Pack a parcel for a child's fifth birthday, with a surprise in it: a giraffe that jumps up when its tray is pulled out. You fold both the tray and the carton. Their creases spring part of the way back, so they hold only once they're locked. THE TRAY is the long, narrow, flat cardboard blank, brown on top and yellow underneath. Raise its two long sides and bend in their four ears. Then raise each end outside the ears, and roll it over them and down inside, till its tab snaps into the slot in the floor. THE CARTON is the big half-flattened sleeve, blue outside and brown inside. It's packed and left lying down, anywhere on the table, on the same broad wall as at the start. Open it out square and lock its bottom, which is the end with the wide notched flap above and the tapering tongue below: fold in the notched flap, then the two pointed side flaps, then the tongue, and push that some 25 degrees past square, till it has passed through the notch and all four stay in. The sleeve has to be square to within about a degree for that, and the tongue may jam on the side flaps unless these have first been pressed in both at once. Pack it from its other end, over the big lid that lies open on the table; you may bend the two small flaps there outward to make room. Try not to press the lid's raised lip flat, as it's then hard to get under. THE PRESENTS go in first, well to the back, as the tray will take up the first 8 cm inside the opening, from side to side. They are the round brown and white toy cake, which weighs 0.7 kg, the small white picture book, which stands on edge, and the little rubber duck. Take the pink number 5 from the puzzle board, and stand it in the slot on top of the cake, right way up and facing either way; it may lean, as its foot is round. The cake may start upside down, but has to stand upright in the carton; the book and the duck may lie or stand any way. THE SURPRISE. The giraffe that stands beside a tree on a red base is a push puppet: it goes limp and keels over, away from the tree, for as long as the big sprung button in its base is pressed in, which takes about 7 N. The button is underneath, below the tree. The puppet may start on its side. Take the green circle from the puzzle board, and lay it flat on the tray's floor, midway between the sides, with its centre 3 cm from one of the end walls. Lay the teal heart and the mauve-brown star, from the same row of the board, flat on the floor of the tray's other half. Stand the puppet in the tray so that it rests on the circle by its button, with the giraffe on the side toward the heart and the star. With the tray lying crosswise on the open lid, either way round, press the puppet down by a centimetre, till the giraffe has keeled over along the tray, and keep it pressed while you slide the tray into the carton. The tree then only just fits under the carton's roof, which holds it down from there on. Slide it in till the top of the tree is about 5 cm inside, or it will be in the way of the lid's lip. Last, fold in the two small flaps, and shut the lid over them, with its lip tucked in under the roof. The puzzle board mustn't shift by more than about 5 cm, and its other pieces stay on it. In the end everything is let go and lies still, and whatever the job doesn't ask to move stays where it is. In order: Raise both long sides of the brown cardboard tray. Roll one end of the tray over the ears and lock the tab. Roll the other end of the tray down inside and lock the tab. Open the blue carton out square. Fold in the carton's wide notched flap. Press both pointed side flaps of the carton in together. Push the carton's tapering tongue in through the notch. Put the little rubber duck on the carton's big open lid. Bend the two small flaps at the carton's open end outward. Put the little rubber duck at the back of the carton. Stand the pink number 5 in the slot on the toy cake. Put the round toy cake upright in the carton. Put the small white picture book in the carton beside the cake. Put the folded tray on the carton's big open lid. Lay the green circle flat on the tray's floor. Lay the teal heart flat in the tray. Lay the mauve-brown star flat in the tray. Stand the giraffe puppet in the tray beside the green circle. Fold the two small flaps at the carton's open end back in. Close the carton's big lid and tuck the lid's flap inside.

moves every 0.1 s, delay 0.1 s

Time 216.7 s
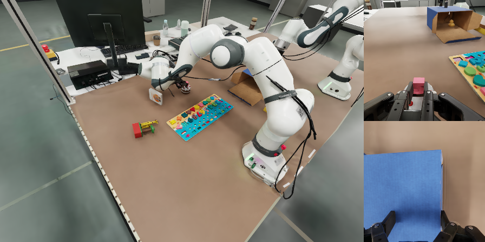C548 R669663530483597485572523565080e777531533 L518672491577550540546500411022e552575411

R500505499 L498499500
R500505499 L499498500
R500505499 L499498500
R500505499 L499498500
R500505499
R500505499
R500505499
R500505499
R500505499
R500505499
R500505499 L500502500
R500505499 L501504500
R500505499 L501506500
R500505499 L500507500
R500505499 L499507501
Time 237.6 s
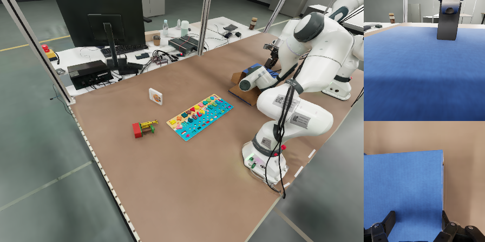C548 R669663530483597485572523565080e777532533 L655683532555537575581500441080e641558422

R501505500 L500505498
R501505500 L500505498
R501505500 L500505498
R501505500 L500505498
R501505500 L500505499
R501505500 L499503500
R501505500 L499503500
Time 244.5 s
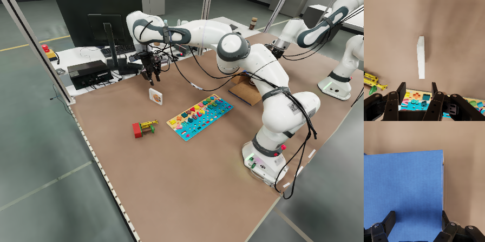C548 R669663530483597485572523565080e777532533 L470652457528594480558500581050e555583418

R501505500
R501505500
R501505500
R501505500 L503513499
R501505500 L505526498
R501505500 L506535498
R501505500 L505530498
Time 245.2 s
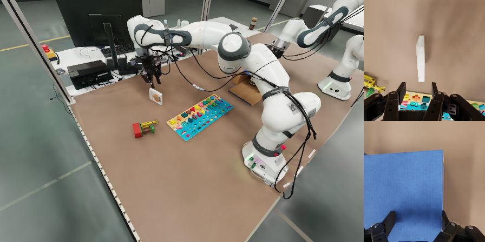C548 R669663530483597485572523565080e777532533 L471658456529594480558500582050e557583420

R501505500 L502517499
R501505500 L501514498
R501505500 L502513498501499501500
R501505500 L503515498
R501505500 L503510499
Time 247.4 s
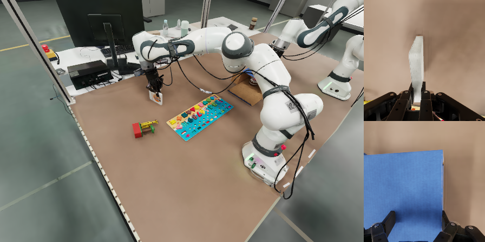C548 R669663530483597485572523565080e777532533 L474673455529594480557500582014e563584425

R501505500
R501505500
R501505500
R501505500
R501505500
R501505500
R501505500
R501505500
R501505500
R501505500
R501505500
R501505500
R501505500
R501505500
R501505500
R501505500 L500489501
R501505500 L500478503
R501505500 L518475513505506497490
R501505500 L535482521510511495490
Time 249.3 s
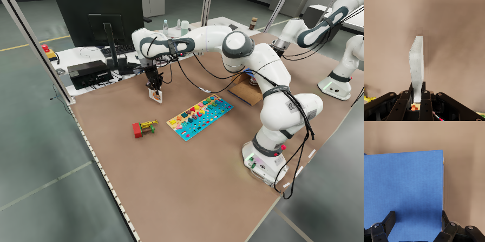C548 R669663530483597485572523565080e777532533 L474668456529594481559499581014e563583425

R501505500 L545495533513513494490
R501505500 L542500540513513495490
R501505500 L537500545513513494490
R501505500 L536499545513513494490e509486498
R501505500 L538499545514513495490e510484497
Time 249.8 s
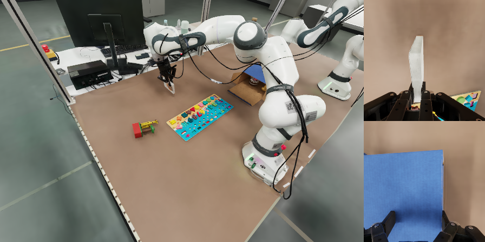C548 R669663530483597485572523565080e777532533 L496665478536593495576473559014e575573428

R501505500 L538499544514513496490
R501505500 L540500537514513497490
R501505500 L541501534514513497490
R501505500 L544500525515512497490
R501505500 L545499520515512497490
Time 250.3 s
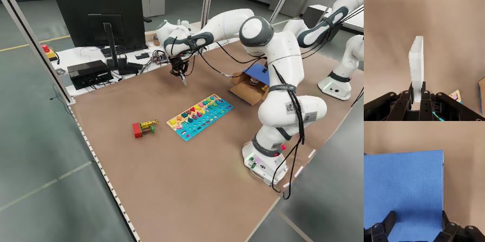C548 R669663530483597485572523565080e777532533 L514665497542591508585458534014e581566428

R501505500 L548499512515512498490
R501505500 L551499509515512499490
R501505500 L553500502516512499490e520465479
R501505500 L553500496516512499490e516465474
R501505500 L554499489516512499490
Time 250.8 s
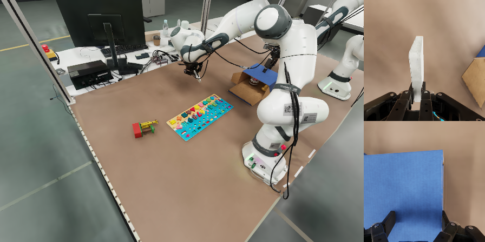C548 R669663530483597485572523565080e777532533 L539665502548585522587451501014e592553422

R501505500 L556499486516512500490
R501505500 L559500483516511501490
R501505500 L559499480517511501490
R501505500 L559498479517511501490
R501505500 L558499479517510502490
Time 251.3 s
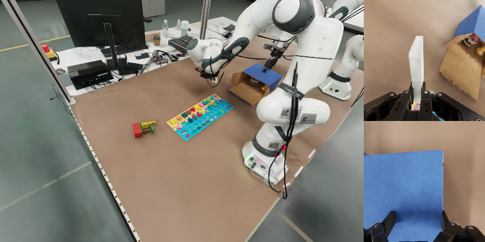C548 R669663530483597485572523565080e777532533 L571664494554576536583457465014e600537406

R501505500 L559500480517510503490
R501505500 L560500480517510503490
R501505500 L558501480517510503490
R501505500 L556502481517509503490
R501505500 L555506483517509504490
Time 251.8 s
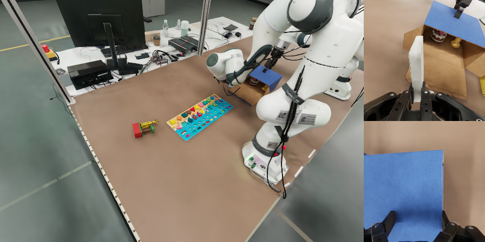C548 R669663530483597485572523565080e777532533 L600665484558566547576476440014e604530393

R501505500 L554507484518509504490
R501505500 L548521491518508504490
R501505500 L542533497518508504490
R501505500 L523526502510504503490
R501505500 L509509503503501501490
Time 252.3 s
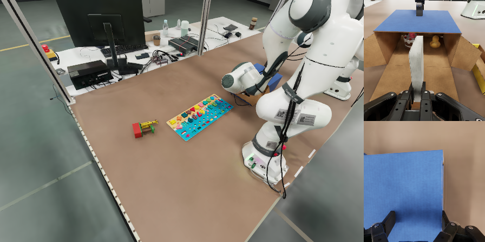C548 R669663530483597485572523565080e777532533 L620675480561556556569498427014e608530395

R501505500 L500492502
R501505500 L501495497
R501505500 L503501496
R501505500 L503499499
R501505500 L503499499
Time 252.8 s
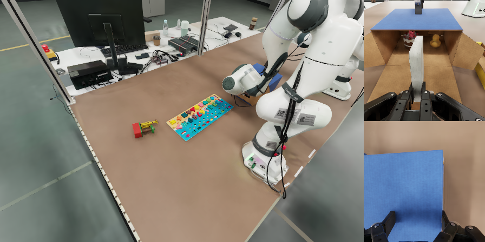C548 R669663530483597485572523565080e777532533 L621675481560556557569500427014e609532398

R501505500 L503499499
R501505500 L503499499
R501505500 L502499499
R501505500
R501505500
R501505500
R501505500
R501505500
R501505500
R501505500 L504504505502501498490
R501505500 L508507509504501496490
R501505500 L509511513505501494490
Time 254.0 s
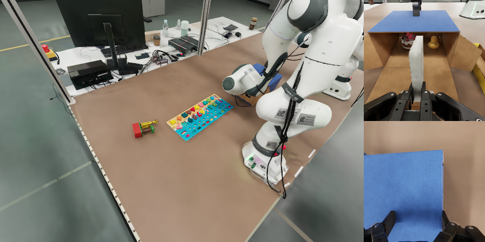C548 R669663530483597485572523565080e777532533 L623675481562554557568500426014e609532399

R501505500 L508512513505501495490
R501505500 L510508515505501495490
R501505500 L512508515504500496490
R501505500 L516508516503500497490
R501505500 L517507517503500497490
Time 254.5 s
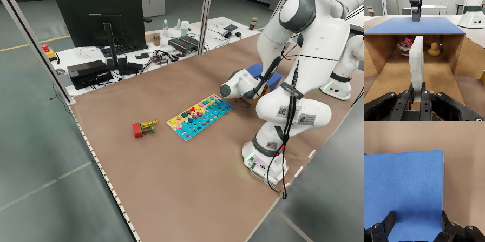C548 R669663530483597485572523565080e777532533 L629679488568543560567499425014e612540411

R501505500 L520505520503499497490
R501505500 L519505521503499498490e523513514
R501505500 L524504523e525512510
R501505500 L527503524501500499490
R501505500 L526502526
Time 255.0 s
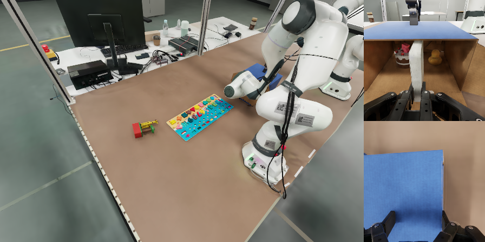C548 R669663530483597485572523565080e777532533 L642681499569538561566499425014e621545417

R501505500 L523503525501499499490
R501505500 L525503525e523513507
R501505500 L526504524501500500490e527514506
R501505500 L516504516
R501505500 L510503514
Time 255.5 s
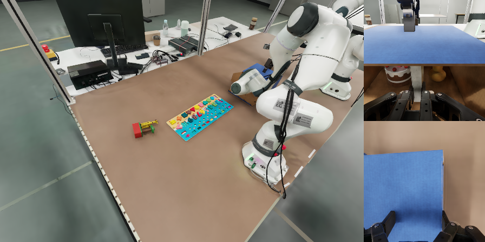C548 R669663530483597485572523565080e777532533 L654681510570536562566499425014e630550419

R501505500 L508501513
R501505500 L514502515e519509501
R501505500 L513505511e523511501
R501505500 L509505508
R501505500 L506502508
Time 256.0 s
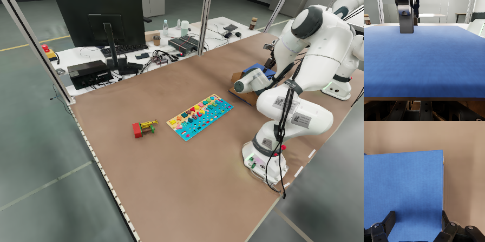C548 R669663530483597485572523565080e777532533 L659682514570536562567499425014e636553420

R501505500 L503502508
R501505500 L505503507e515508500
R501505500 L504503504e518508498
R501505500 L504503504
R501505500 L504503505
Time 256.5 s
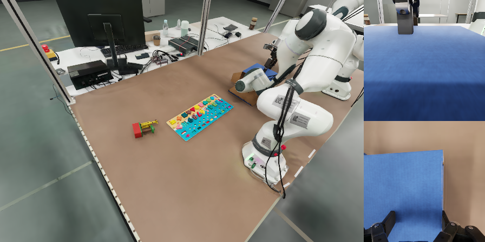C548 R669663530483597485572523565080e777532533 L661683517570536562567499425014e640555420

R501505500 L502502507
R501505500 L502502504501500500514e511507500
R501505500 L501503501500500500510e510506499
R501505500 L501501501500500500510
R501505500 L499500502
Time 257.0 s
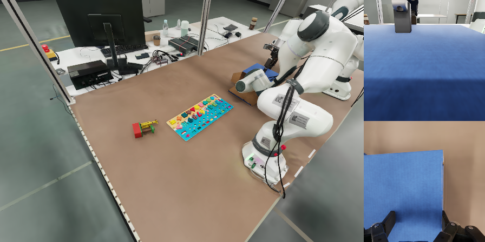C548 R669663530483597485572523565080e777532533 L662683518570536562566499425023e643557420

R501505500 L498500503
R501505500 L498500502
R501505500 L498500502
R501505500 L498500502
R501505500 L498500502
R501505500 L498500502
R501505500 L499500502
R501505500
R501505500
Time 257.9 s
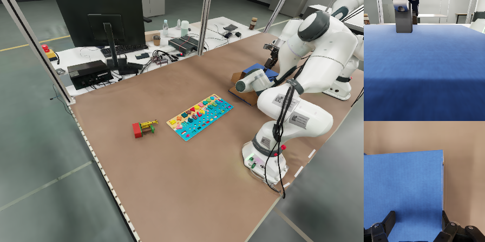C548 R669663530483597485572523565080e777532533 L662683518570536562567499426024e643556420

R501505500
R501505500
R501505500
R501505500
R501505500
R501505500
R501505500
R501505500
R501505500
R501505500
R501505500
R501505500 L489499490
R501505500 L478497481
R501505500 L466493468498500502500
R501505500 L463490462496501504500e491477484
R501505500 L462487460495501506500e491473478
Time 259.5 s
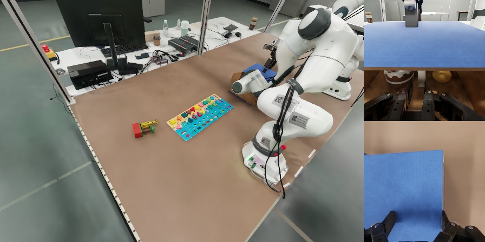C548 R669663530483597485572523565080e777532533 L649682509567541562568500426024e640551416

R501505500 L463487460494501507500
R501505500 L465481462492501508500
R501505500 L464474464490501510500
R501505500 L478465468489501510500
R501505500 L490462471489501510500
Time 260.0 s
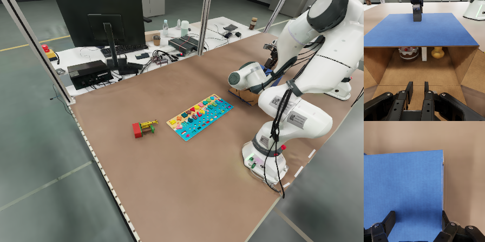C548 R669663530483597485572523565080e777532533 L630672492559560554567500426024e626536400

R501505500 L510458476490501510500
R501505500 L520457479490501511500
R501505500 L535469475491502511500
R501505500 L539482472490502511500
R501505500 L545498465489502511500
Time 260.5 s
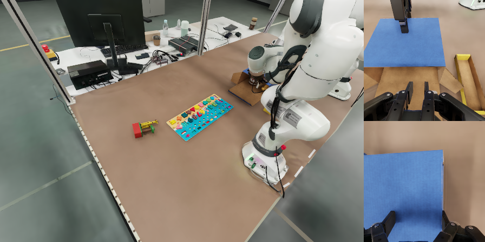C548 R669663530483597485572523565080e777532533 L641655480547577542566500425024e602525375

R501505500 L548498467490501512500
R501505500 L541498471493501509500
R501505500 L532501475494501508500
R501505500 L525501480495501507500
R501505500 L521501484495501506500
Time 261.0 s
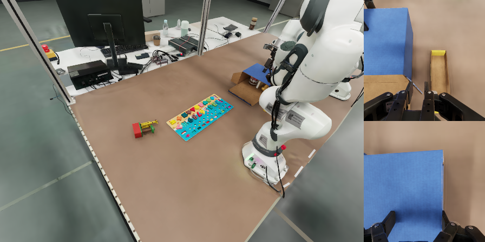C548 R669663530483597485572523565080e777532533 L660654469535588531566500425024e607524370

R501505500 L529507478493501508500
R501505500 L536513473491501510500
R501505500 L535530475491501512500
R501505500 L528541482491501512500
R501505500 L512530492495500508500
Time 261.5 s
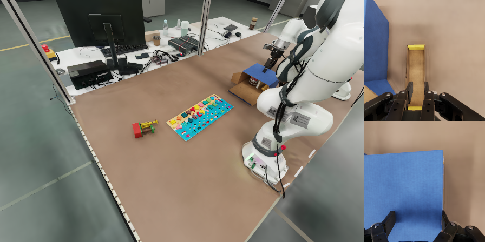C548 R669663530483597485572523565080e777532533 L677665457521596517565499424024e617524372

R501505500 L504508499
R501505500 L495493500
R501505500 L495498496
R501505500 L498501498
R501505500
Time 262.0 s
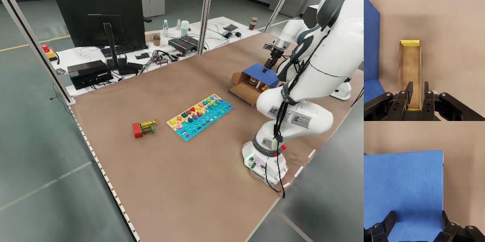C548 R669663530483597485572523565080e777532533 L678667457518597516566500424024e621525377

R501505500
R501505500
R501505500
R501505500
R501505500
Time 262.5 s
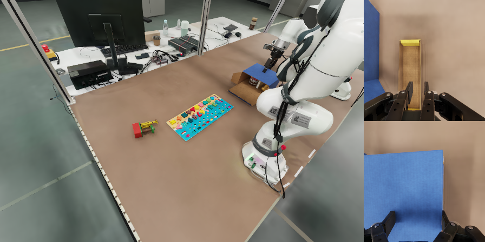C548 R669663530483597485572523565080e777532533 L677667457518597516565500424024e622526379

R501505500
R501505500
R501505500 L501511500
R501505500 L502523501500499500500
R501505500 L504531503
R501505500 L505527504500499499500
R501505500 L504515503
R501505500 L503511503
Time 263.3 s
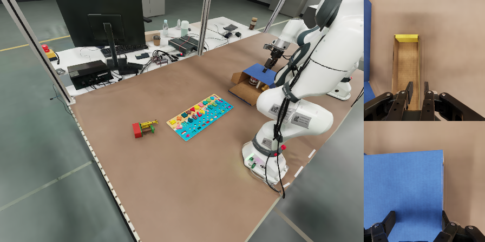C548 R669663530483597485572523565080e777532533 L678678457518597515566500425024e628529386

R501505500 L502511503501499500500
R501505500 L503513503
R501505500 L503509502
R501505500 L503506502
R501505500 L502506502
